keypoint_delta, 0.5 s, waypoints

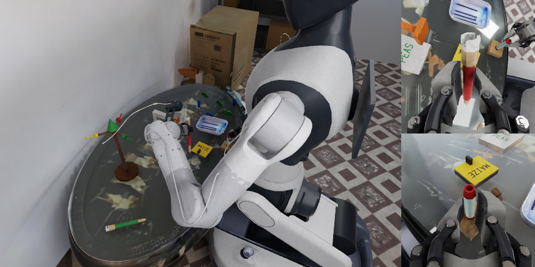R 146 890 895, -93 22 -28, -29 0 96, 14. L -56 743 810, 33 58 74, 94 -29 -19, 15. Camera 958, 0 69 72, 100 0 0

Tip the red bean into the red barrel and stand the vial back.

R500507500496500514504500486 L500500500485504503514495497
